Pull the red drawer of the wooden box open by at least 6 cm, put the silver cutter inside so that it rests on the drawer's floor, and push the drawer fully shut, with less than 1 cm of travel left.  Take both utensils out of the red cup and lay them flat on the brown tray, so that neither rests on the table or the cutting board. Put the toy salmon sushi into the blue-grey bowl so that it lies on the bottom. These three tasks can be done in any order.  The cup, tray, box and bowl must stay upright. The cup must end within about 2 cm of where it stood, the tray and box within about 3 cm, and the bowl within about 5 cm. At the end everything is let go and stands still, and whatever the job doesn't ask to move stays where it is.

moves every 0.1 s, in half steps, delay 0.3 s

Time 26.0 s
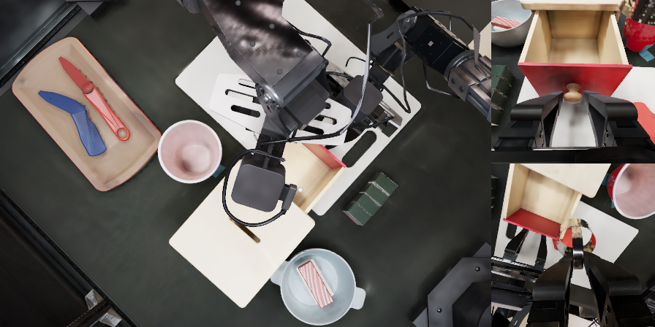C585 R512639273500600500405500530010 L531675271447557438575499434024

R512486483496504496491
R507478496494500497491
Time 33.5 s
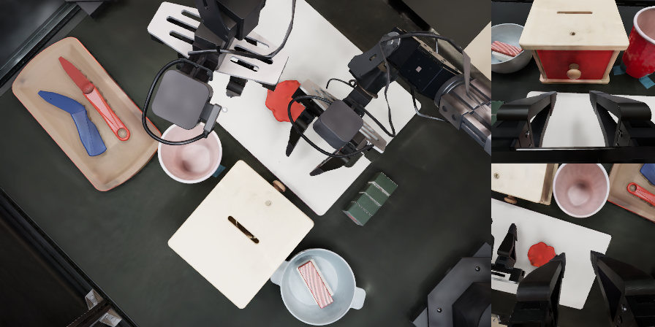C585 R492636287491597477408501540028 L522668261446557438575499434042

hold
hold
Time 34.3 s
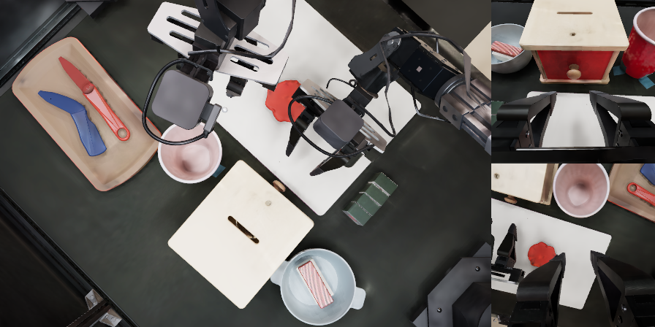C585 R492636287491597477408501540028 L522668261446557438575499434042

hold
hold
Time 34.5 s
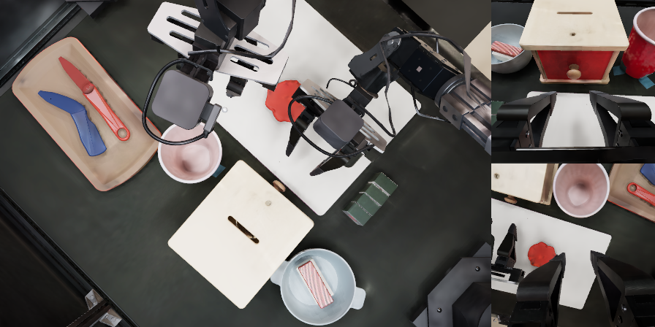C585 R492636287491597477408501540028 L522668261446557438575499434042

done
